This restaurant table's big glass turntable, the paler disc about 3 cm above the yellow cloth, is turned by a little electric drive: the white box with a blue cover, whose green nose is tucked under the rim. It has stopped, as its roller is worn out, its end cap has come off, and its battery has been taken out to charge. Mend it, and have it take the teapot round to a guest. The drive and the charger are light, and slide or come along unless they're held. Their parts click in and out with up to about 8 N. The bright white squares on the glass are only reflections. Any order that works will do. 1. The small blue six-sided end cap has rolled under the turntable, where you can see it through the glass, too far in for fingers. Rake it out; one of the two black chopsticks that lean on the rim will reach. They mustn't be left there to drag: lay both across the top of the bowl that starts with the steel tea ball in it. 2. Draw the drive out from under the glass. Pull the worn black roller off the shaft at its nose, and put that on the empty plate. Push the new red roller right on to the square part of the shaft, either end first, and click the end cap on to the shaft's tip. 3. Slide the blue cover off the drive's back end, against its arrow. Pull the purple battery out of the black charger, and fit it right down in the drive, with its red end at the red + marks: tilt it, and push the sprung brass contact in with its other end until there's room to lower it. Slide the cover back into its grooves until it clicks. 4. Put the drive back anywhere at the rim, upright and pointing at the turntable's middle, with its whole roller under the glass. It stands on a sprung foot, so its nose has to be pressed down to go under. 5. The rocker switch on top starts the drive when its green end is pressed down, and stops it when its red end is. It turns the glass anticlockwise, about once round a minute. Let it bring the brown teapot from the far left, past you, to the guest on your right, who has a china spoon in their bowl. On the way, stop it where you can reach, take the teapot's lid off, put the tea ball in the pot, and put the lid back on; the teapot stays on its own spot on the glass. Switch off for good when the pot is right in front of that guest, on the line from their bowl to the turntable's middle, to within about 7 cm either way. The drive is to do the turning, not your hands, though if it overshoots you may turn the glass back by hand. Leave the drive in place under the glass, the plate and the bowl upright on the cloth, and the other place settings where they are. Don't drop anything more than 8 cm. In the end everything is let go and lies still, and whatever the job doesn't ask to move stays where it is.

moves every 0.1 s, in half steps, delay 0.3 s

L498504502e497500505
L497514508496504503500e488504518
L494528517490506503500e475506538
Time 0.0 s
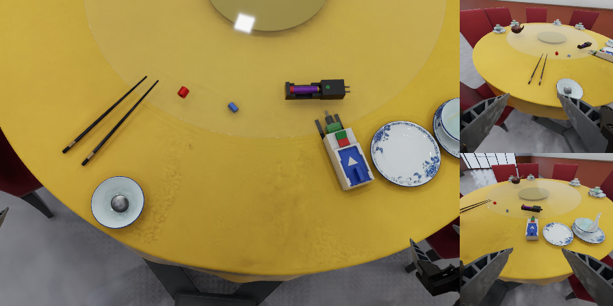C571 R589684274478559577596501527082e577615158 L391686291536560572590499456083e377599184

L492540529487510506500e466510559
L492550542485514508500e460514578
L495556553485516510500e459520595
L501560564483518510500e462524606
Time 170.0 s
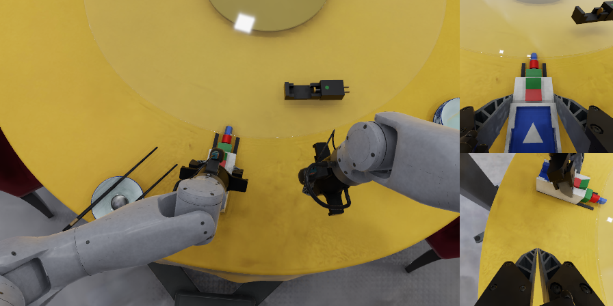C571 R539714299467594495487501599000e588595259 L495729319512581557598500479062e414668255

L500498512
L499498510
L500498512
L500498512
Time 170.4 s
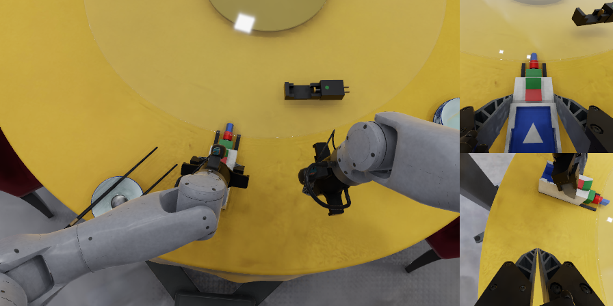C571 R539714299467594495487501599000e588595259 L495729321512581557598500479062e415668256

L500498512
L500498512
L500498512
L499498508
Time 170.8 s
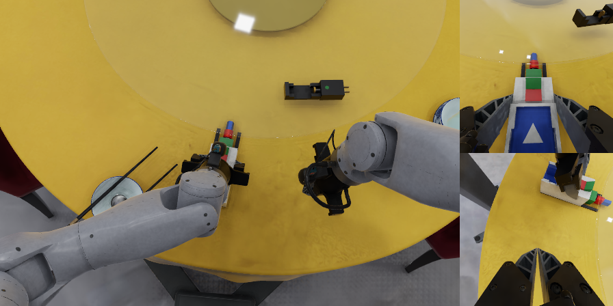C571 R539714299467594495487501599000e588595259 L496729323512581557598500479062e415668257

L499498508
L499498510
L500498512
L499498510
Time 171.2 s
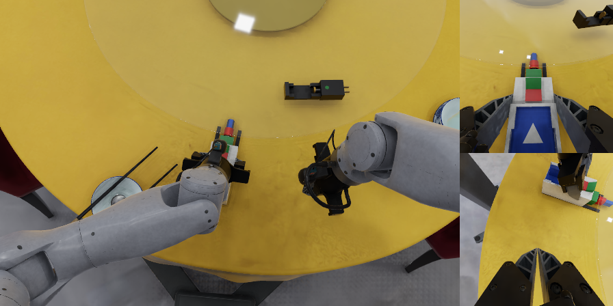C571 R539714299467594495487501599000e588595259 L496729324512581557598500479062e416668257

L499498510
L499498510
L500498512
L499498510
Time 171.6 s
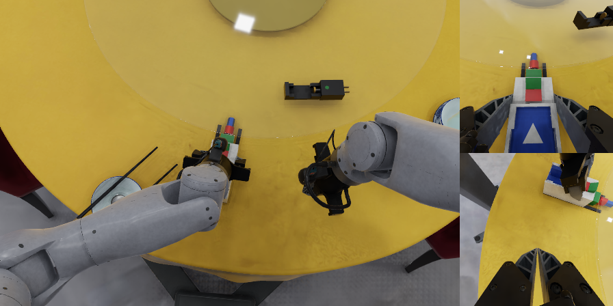C571 R539714299467594495487501599000e588595259 L496729325512581557598500479062e416668258

L499498506
L499498504
L497498505
L497498505
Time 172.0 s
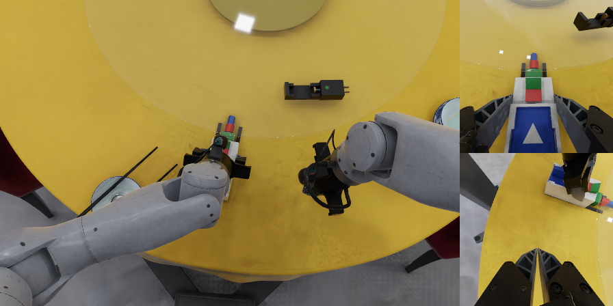C571 R539714299467594495487501599000e588595259 L497729326512581557598500479062e417667259

L499498504
L498498502
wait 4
L498498500500500500514
L498498500500500500512
L500500500500500500509
L506500497
L506500497
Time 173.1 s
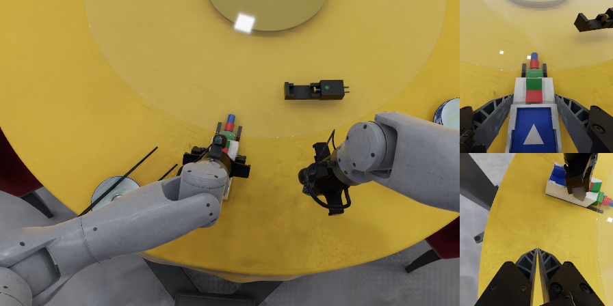C571 R539714299467594495487501599000e588595259 L496729327512581557598501479068e417667259

hold
L502488498
L502476500
L500474502
